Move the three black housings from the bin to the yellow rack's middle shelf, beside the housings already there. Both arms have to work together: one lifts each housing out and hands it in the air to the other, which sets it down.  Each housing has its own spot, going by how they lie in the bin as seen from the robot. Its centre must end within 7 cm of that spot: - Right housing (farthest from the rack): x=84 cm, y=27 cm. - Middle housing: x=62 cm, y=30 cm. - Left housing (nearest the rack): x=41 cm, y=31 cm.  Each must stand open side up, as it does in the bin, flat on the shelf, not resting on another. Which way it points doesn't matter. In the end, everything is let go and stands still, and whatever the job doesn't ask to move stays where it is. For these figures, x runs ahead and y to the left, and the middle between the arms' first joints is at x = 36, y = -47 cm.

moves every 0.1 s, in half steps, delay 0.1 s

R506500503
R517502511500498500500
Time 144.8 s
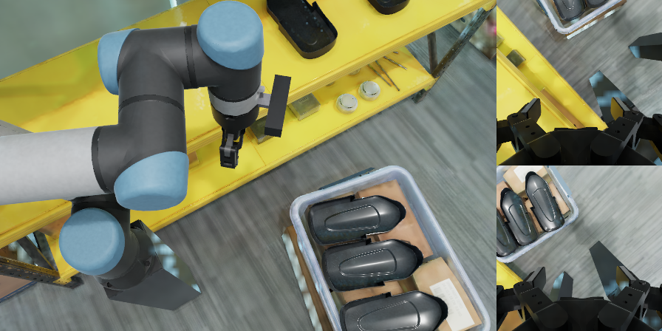C568 R561655219500600498479498402085 L497656331499600501482501402085

R538506527500496500500
R564512547500492500500
R590520571500490500500
R614534595500486500500
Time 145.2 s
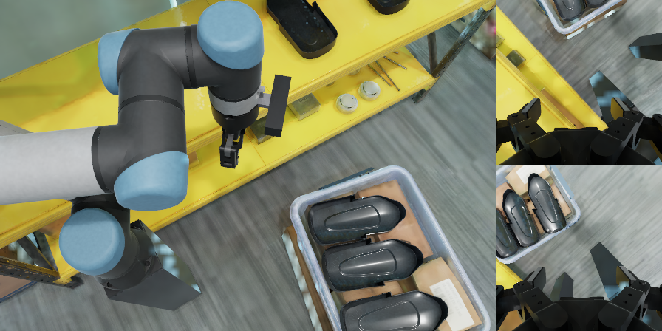C568 R565656222500600498481498402085 L497656331499600501482501402085

R633550625500484500500
R647572656501480501500
R652598687501478501500
R617584654501484501500
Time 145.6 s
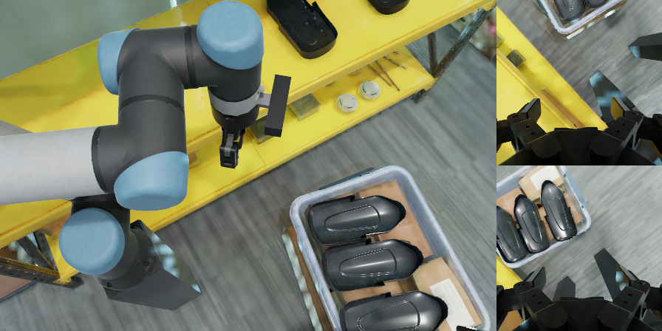C568 R581661235501600499487499401085 L497656331499600501482501402085

R611608677500482500500
R601634704500482500500
R576614667500484500500
R570646698500482500500
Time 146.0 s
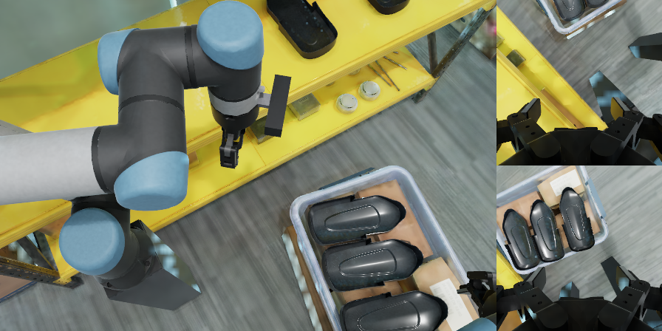C568 R595673256501600499495499400085 L497656331499600501482501402085

R556678724501480501500
R539650684501484501500
R524684711501482501500
R508640656501488501500
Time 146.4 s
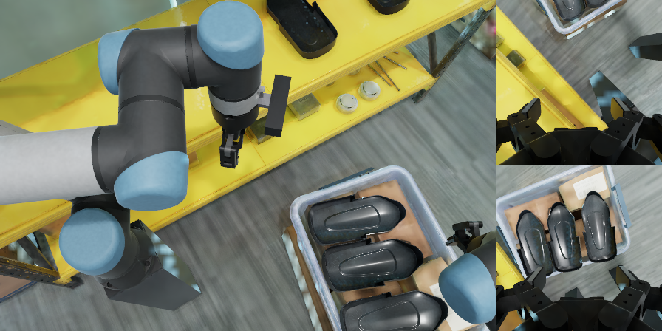C568 R603691280501600499502499400085 L497656331499600501482501402085

R493676682500484500500
R471712704500482500500
R471678667500486500500
R452708681499484501500
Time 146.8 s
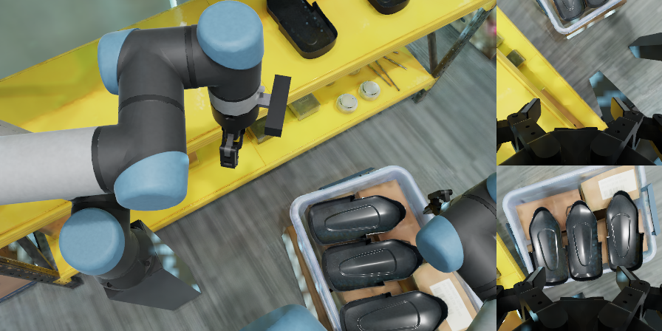C568 R604711302501600500508500400085 L497656331499600501482501402085

R457656630499488501500
R439684643499486501500
R419706646499486501500
R430670617500488500500
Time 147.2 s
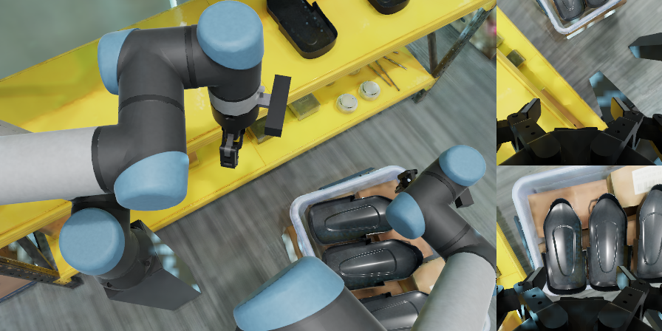C568 R598732321500600500514500401085 L497656331499600501482501402085

R416684617501488501500
R409682607501488501500
R404678599501488501500
R409662585499490501500
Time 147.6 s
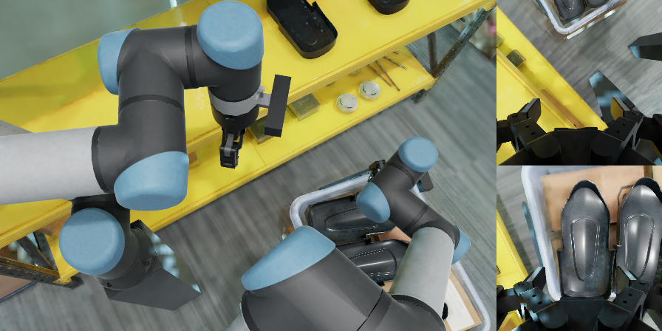C568 R589753336500600500519500402085 L497656331499600501482501402085

R426626562499492501500
R449586540
R469552520
R483530508
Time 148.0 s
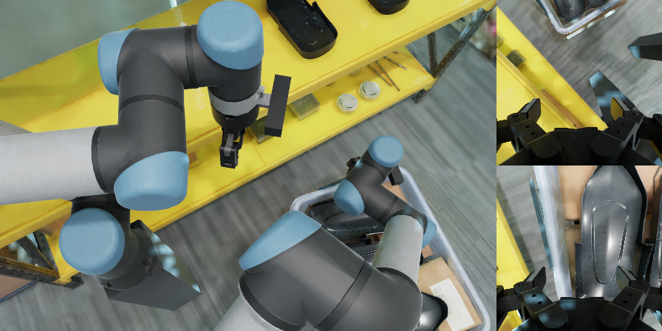C568 R580769344500600500523500403085 L497656331499600501482501402085

R490516501
R494510500
R496508499
R496506499
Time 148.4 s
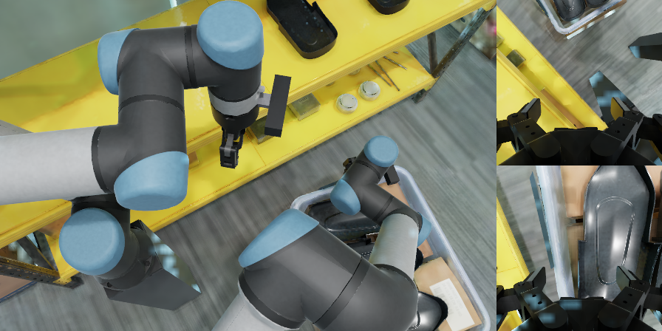C568 R579771345500600500523500403085 L497656331499600501482501402085

R497504500
hold
hold
hold
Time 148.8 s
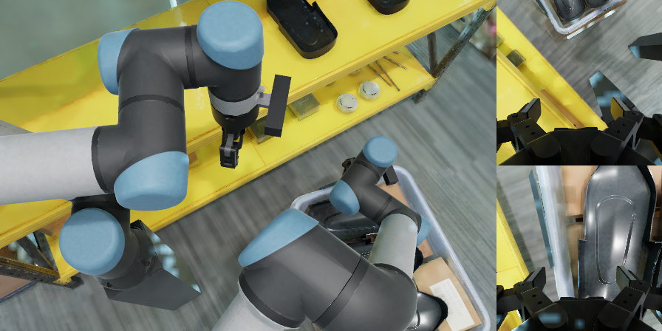C568 R579772345500600500523500403085 L497656331499600501482501402085

hold
R500510500501500501460 L494502508500502500460
R501524501500500503460 L487504516499504501460
R501534501500500506460 L483506523499504501460
R503542503500500506490 L479508527497506503490
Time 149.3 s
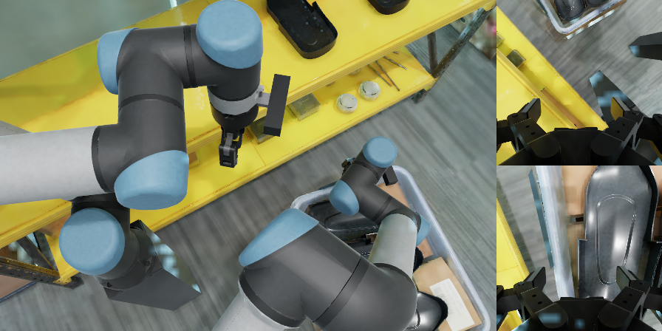C568 R578773345499600500523500403081 L496656332499600501481501402079

R503540503500500506465 L480506525499504501471
R501542501500500506480 L479508527499506504485
R501544501501500504495 L479508527499506504500
R500546500 L477508528499506504500
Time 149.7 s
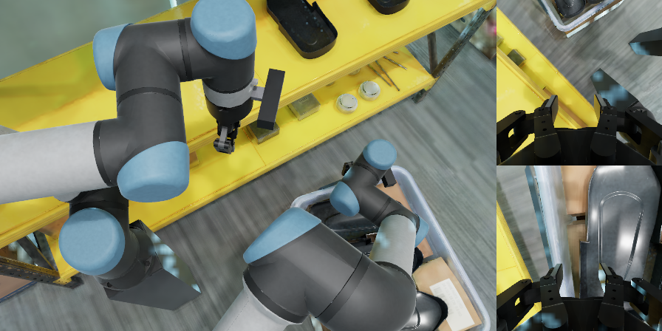C568 R579778346497600500523500403044 L494656335499600501479500402044

R501548501 L476508530499506504500
R503544500500500503500 L477508528497506503500
R503540500 L477510531497506503500
R503536500 L474510534497506503500
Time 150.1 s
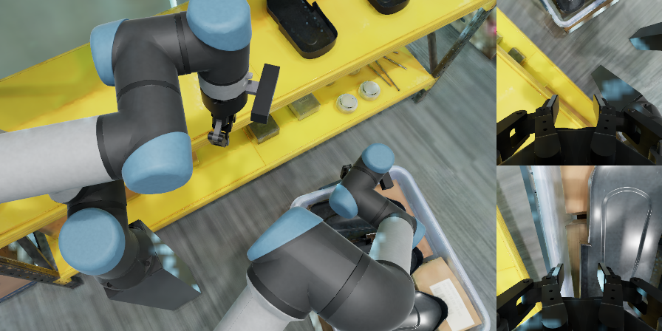C568 R578783346496600500524501403042 L492657338497600500476500403043

R501534499 L473510535497506503500
R500532500 L473510535497506503500
R500528500 L473510535499506504500
R500526500 L472510537499508504500
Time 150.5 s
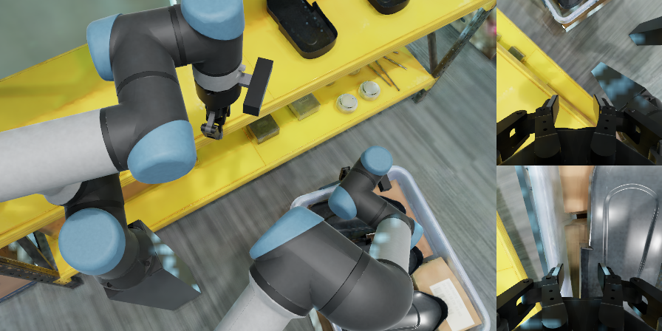C568 R578788346495600499524501403042 L488658342496600499474498403043

R501524501 L472510537499508504500
R501522501 L473510535499508504500
R501516501 L472510537497508503500
R501510501 L472510537497508503500
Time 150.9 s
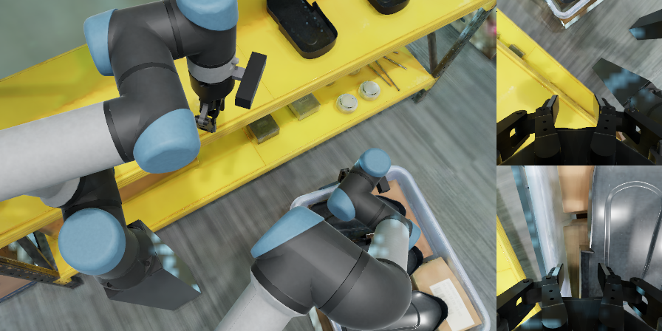C568 R578791346495600499524501403042 L485659346494600499471497404043

R500506500 L470510538497508503500
L473508538497506503500
R500500500501500501460 L473508538497506503500
R501500499501500501460 L473508538499506504500
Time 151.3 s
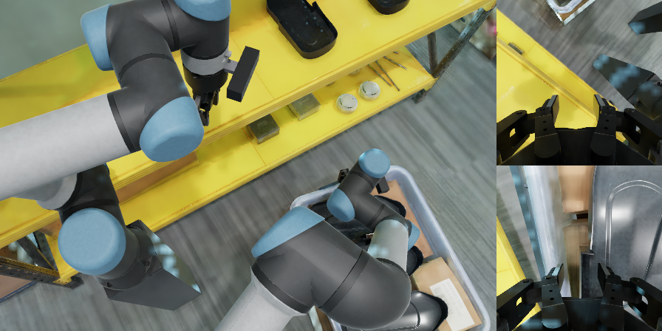C568 R578792346495600500524501403042 L482661351493600498468496405043

R501500499500500500460 L479506532500506503500
R501488499 L486504523
R501476499500500500466 L491502514
R500466497500500500481 L497500508
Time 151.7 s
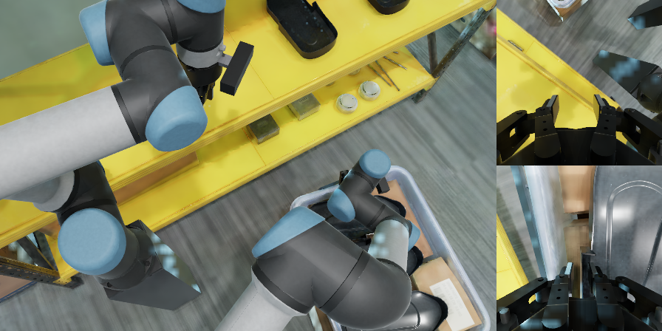C568 R578792346495600500524501403012 L479662354491600497466495406043

R501466499 L499498504
R501462499
R500462500
R501460501
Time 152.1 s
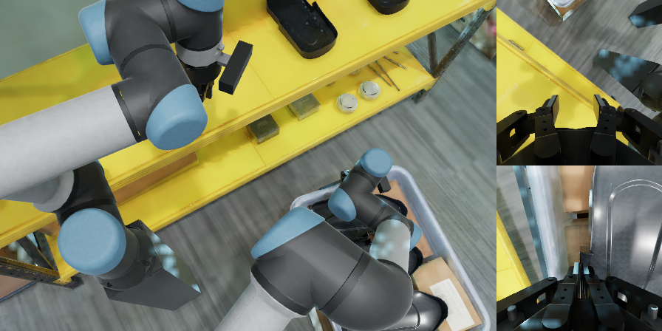C568 R578789346495600500524501403003 L479662355491600498465495406043

R501460501
R501462501
R501464501
R500466500
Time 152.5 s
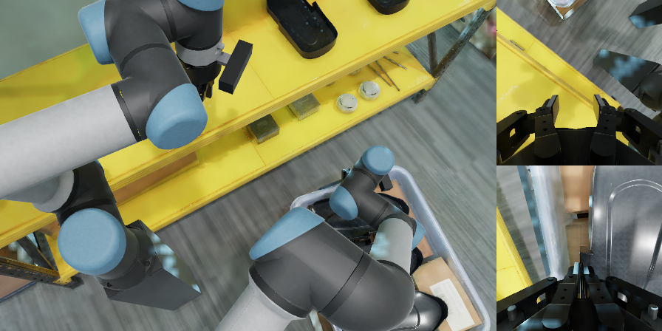C568 R578785346495600500524501403003 L479662355491600498465495406043

R500468500
R500470500
R500474500
R501476501
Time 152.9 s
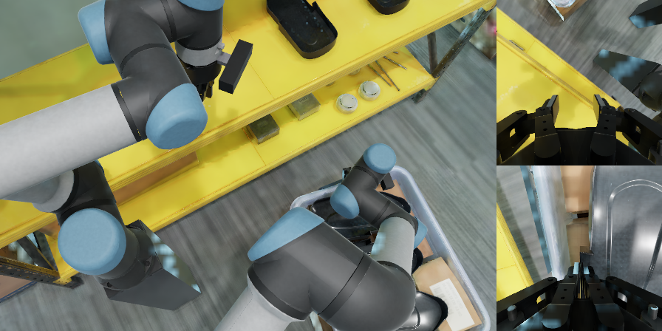C568 R578782346495600500524501403003 L479662355492600498465495406043

R501476501
R501478501
R501478501
R500480500
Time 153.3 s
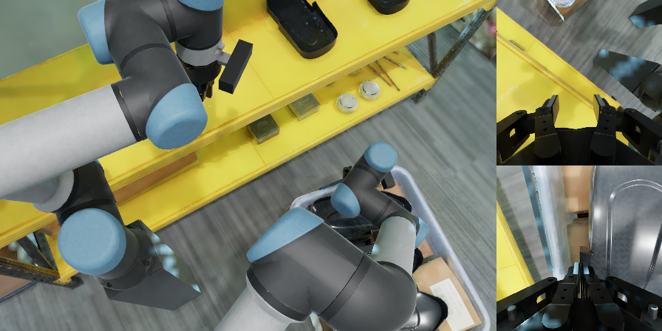C568 R578780346495600500524501403003 L479662355492600498465495406043

R500480500
R500482500
R500482500
R501482501
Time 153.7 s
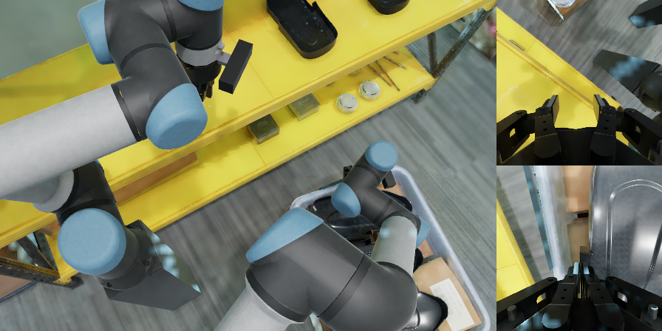C568 R578779346495600500524501403003 L479662355492600498465495406043

R501482501
R501482501
R500482500
R500482500
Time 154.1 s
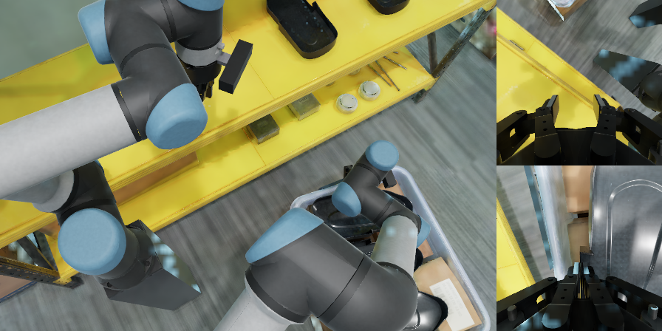C568 R578778346495600500523501403003 L479662355491600498465495406043

R500482500
R500484500
R501484501
R501486501
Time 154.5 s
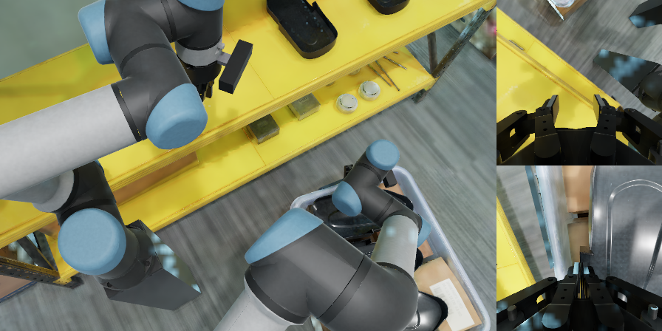C568 R578777346495600500524501403003 L479662355491600498465495406043

R501488501
R501490501
R501490501
R501490501
R500492500
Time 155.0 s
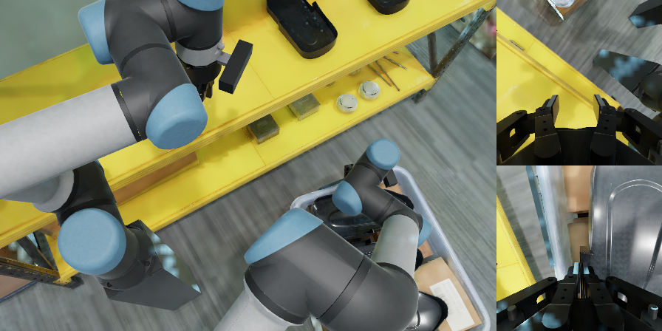C568 R578776346495600500523501403003 L479662355491600498465495406043

R500496500
hold
hold
hold
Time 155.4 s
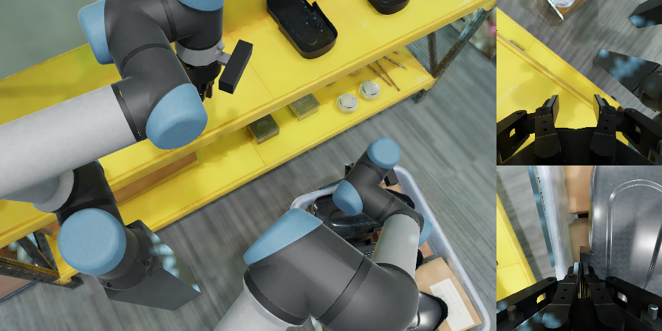C568 R578775346495600500523501403003 L479662355491600498465495406043

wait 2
R501500501500502500497
R504494504500508500497
R513484510499518499497
R521468518499530499497
R530452527499542499497
R537436534499552499497
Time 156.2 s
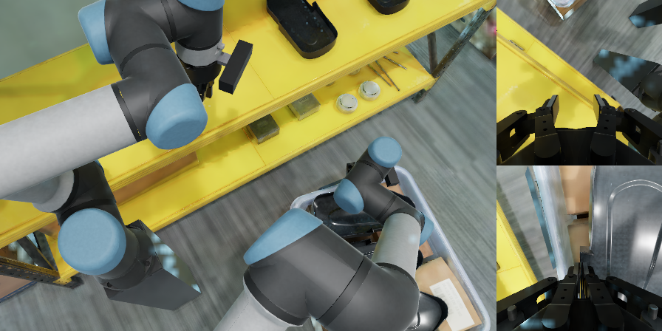C568 R579774346495600500517501402003 L479662355491600498465495406043

R545422540497564497497
R549408544497572497497
R554396545497580497497
R555384547497586497497
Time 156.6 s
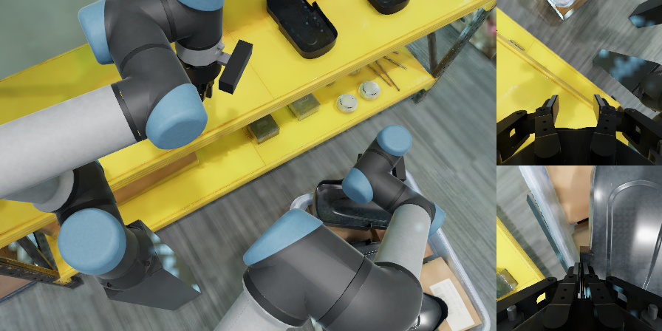C568 R584766351496600500493499400003 L479662355491600498465495406043

R556376545499592496497
R555370544499594496497
R554366540499596496497
R551364537499596496497
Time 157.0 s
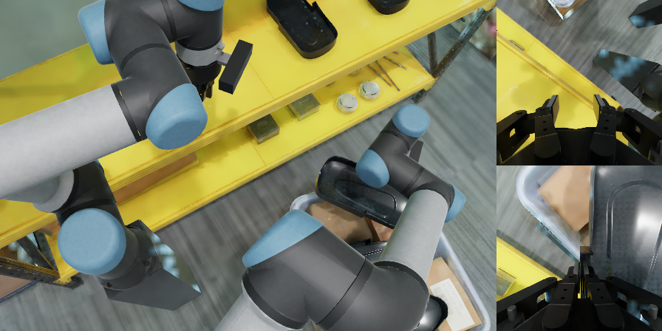C568 R590752356497600500457498410003 L479662355491600498465495406043

R547364533499594496497
R542366528499590496497
R538372524500584497497
R534380520500578497497
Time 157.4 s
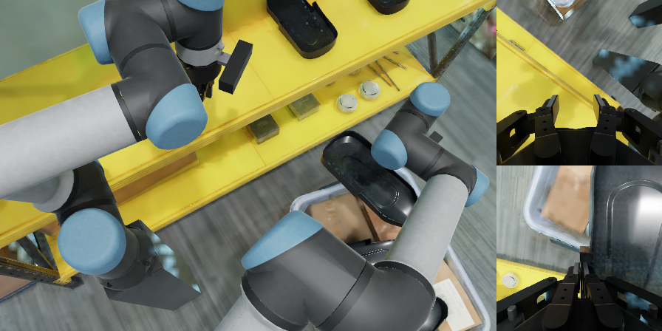C568 R595737360498600499426498433003 L479662355491600498465495406043

R528392514500570497497
R524406510500560497497
R520422509500548497497
R514442506501536499497
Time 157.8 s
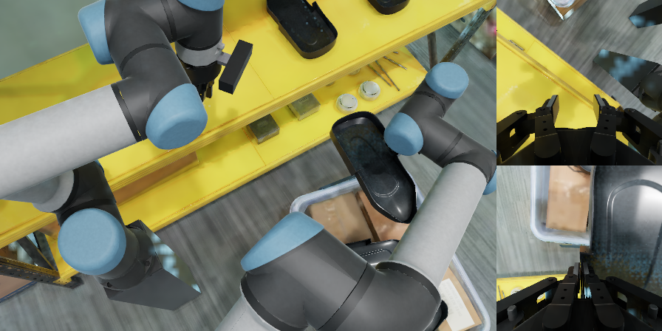C568 R598724362499600499409499458003 L479662355491600498465495406043

R510460504501522499497
R508474503501514499497
R506484503501506499497
R504488501
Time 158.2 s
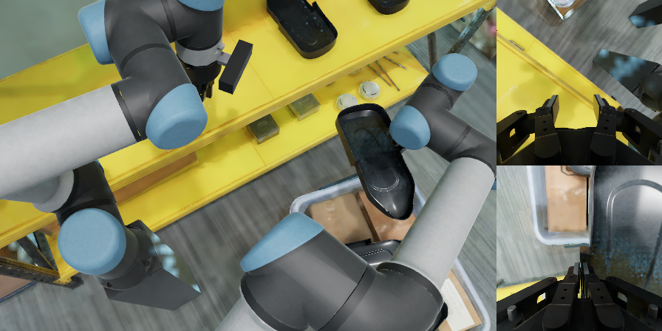C568 R599720362500600499405499469003 L479662355491600498465495406043

R504490501
R504492501
R504494501
hold
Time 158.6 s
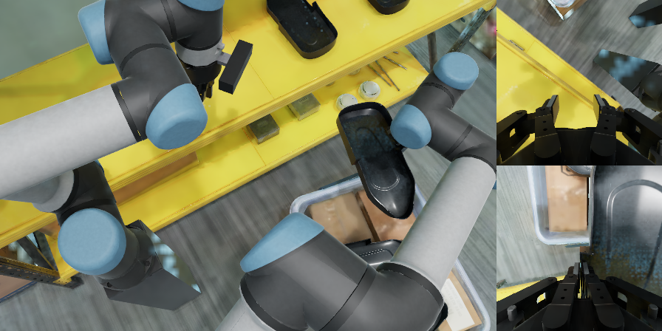C568 R600719362500600500405500469003 L479662355491600498465495406043

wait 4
R497504500
R497504500
hold
hold
hold
L507502501497502500500
L525504503493508499500
L555508504487516496500
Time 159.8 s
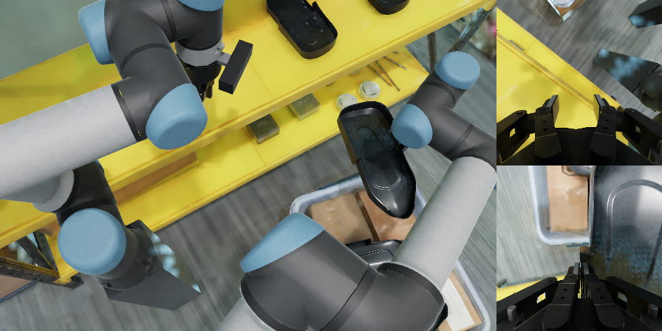C568 R600718362500600500405500469003 L479662355491600498465495406043

L590514506479528493500
L627522509472538489500
L661534514463548483500
L691550519458556477500
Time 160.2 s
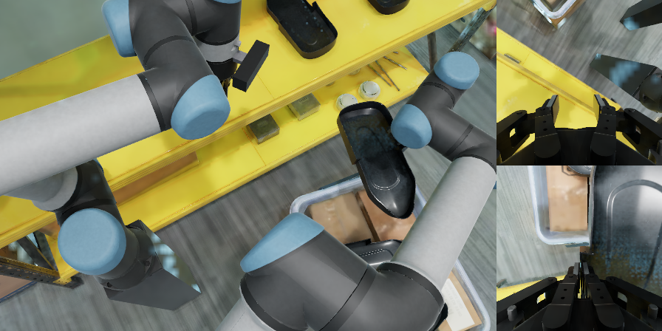C568 R600718362500600500405500469003 L488663355493599491455488411043

L715566523453562473500
L730586527452566466500
L738604532452568460500
L684586526462550467500
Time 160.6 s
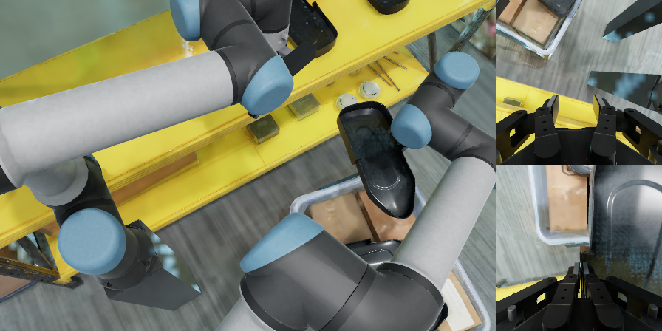C568 R600718362500600500405500469003 L512670357499596473433479428043

L681598529463550463500
L678610529463548460500
L681626531465550456500
L678638531465548453500
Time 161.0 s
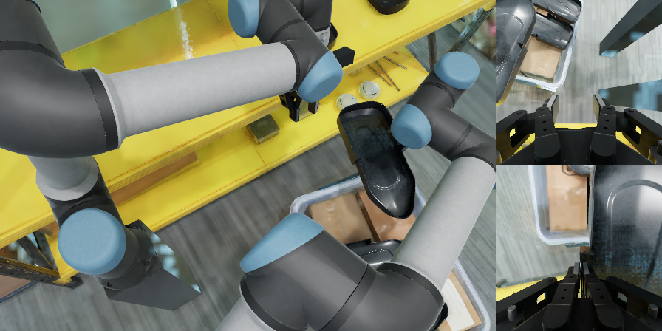C568 R600718362500600500405500469003 L536682360505590457416480449043

L665640530468544453500
L643630527470538456500
L613612523476530462500
L581586519483522472500
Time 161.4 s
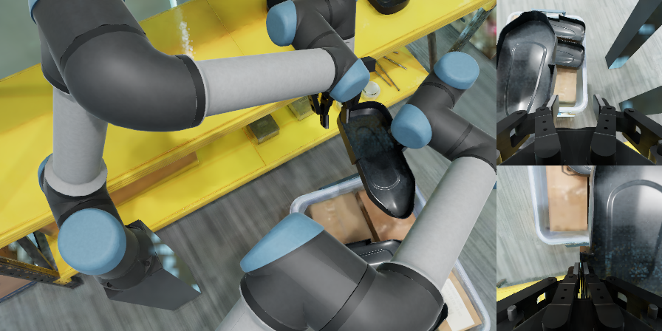C568 R600718362500600500405500469003 L556698363512582443406491468043

L549558513490514482500
L528534509494508489500
L516520507497504494500
L508510506
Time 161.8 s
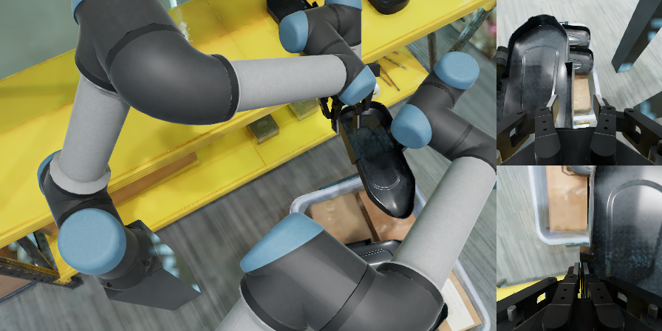C568 R600718362500600500405500469003 L563706365515577438403499476043

L504506504
L501504504
L501502504
hold
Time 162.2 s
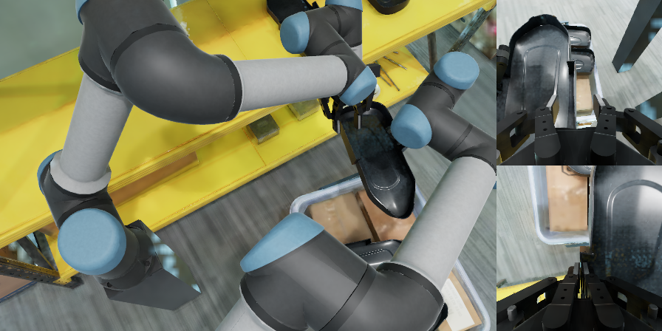C568 R600718362500600500405500469003 L564707365515577438403500476043

hold
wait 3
L507522479
L517564443
L523584424
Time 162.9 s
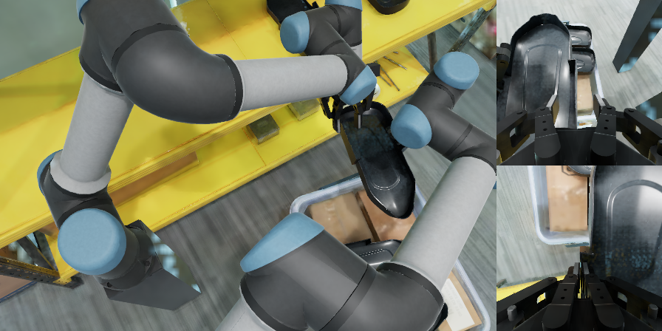C568 R600718362500600500405500469003 L564707365515577438403500476043

L519576431
L513554448
L506532466
L503518480
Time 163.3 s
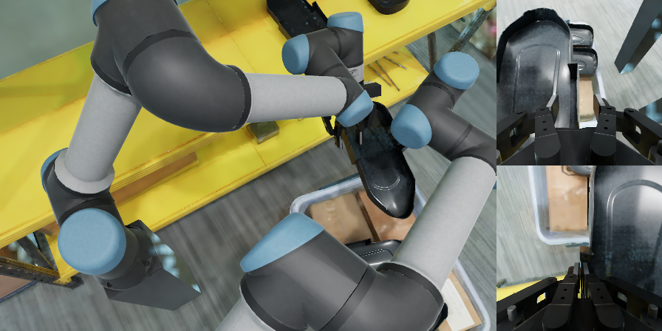C568 R600718362500600500405500469003 L567716358515577438403500476043

L501510487
L500506492
L500504494
L499502496
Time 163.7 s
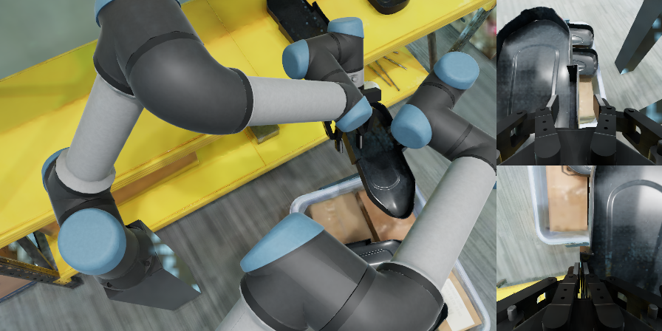C568 R600718362500600500405500469003 L567717356515577438403500476043

hold
hold
hold
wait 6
L501498501500500500460
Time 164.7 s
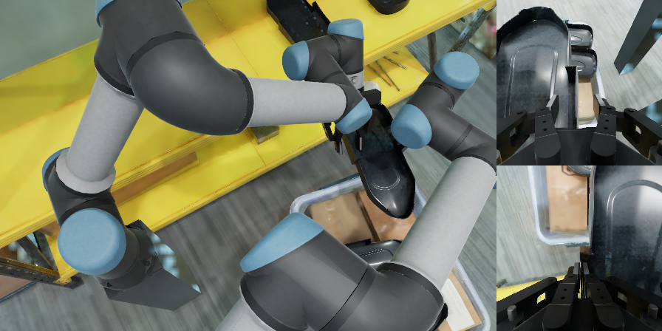C568 R600718362500600500405500469003 L567718356515577437403499476043

L501498501500500500460
L501498501500500500460
hold
L501498501500500500470
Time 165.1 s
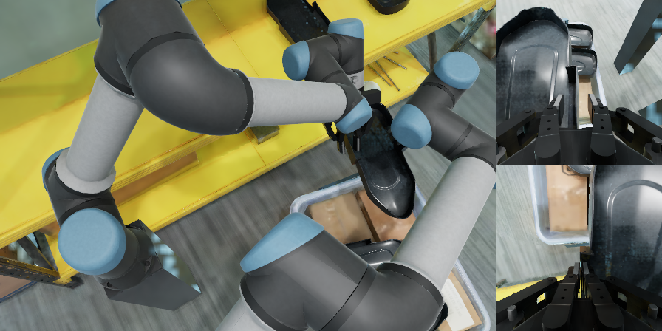C568 R600718362500600500405500469003 L567717356515577437403499476023

L500500503500500500484
L499500501500500500493
L499500501500500500493
L500500500500500500493
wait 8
R500500500500500500539
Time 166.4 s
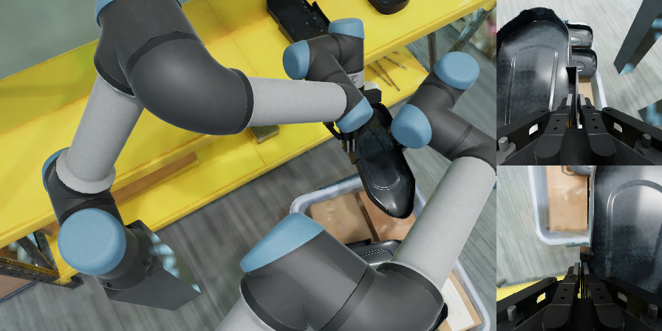C568 R600718362500600500405500469003 L567717356515577437403499476007

R500500500500500500539
R500500500500502500539
R500500500500500500539
R500500500500500500532 L500500500500500500495
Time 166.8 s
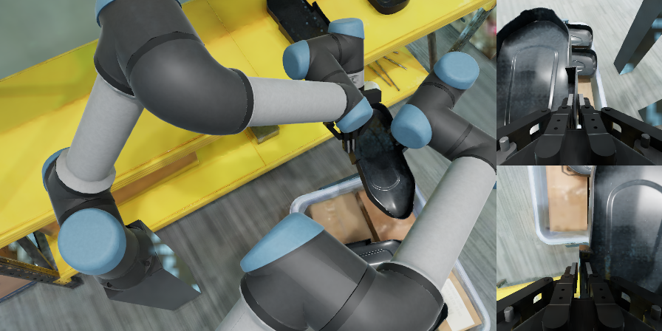C568 R600718362500600500405500469018 L567717356515577437403499476005

R500500500500500500517
hold
hold
hold
